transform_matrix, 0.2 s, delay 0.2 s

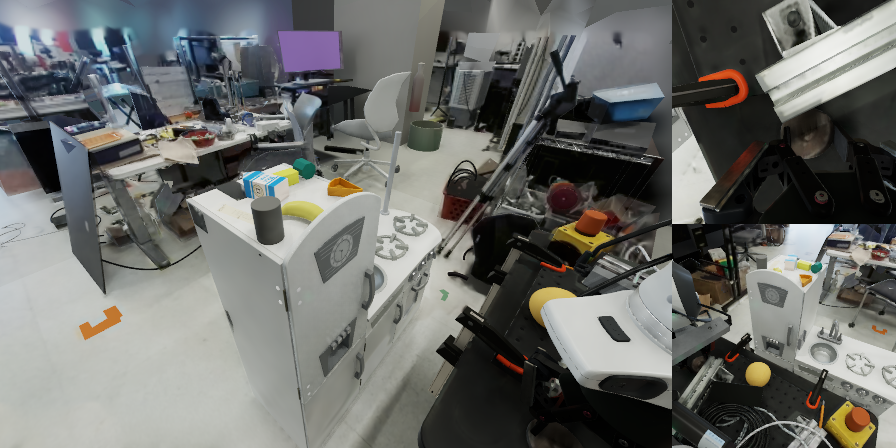R 209 211 3, -1 0 -100, -99 17 1, 50. Camera 313 466 373, 58 -58 -57, -70 -71 1
matrix: -0.172 -0.985 -0.007 0.209 -0.985 0.172 0.002 0.211 -0.001 0.007 -1.000 0.003; gripper: 0.050

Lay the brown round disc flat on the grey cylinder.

matrix: -0.175 -0.985 -0.006 0.231 -0.985 0.175 0.002 0.213 -0.001 0.006 -1.000 0.068; gripper: 0.010
